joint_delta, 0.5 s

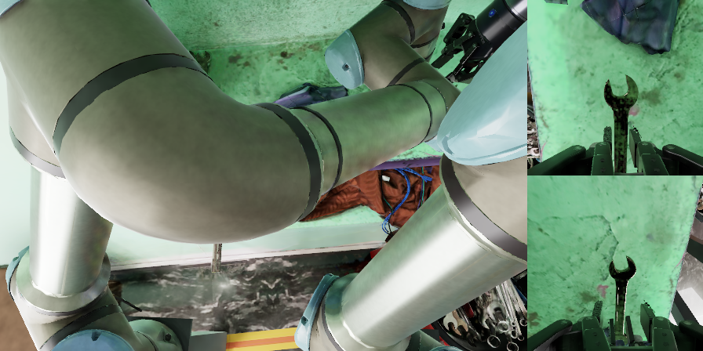R joints 59 -71 96 -102 -74 -130, 561 -329 140, -5 34 -94, -99 -14 0, 42. L joints 39 -57 89 -136 -92 31, 549 -259 92, 13 -21 -97, 98 16 10, 21. Camera 73 1 759, 38 3 -93, 4 -100 -1

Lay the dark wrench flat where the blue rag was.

R510512548431503516492 L500500500500500500479
